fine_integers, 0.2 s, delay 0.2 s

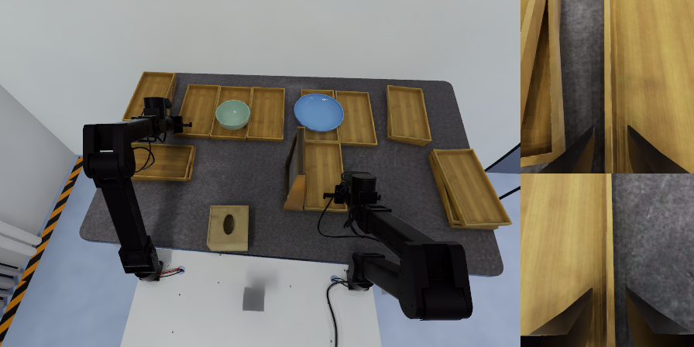R 280 -294 30, 68 -1 -73, -2 -100 -1, 25. L 539 333 34, 68 -2 -74, -3 -100 0, 24. Camera -135 -31 834, 50 3 -86, 4 -100 -1
27966,-29423,2953,29216,-388,11499,2453,53946,33321,3419,29197,-455,11351,2410

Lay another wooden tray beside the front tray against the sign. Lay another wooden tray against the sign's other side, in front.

26981,-29469,3304,29281,-332,11091,2602,53125,33363,3505,29387,-317,10942,2476
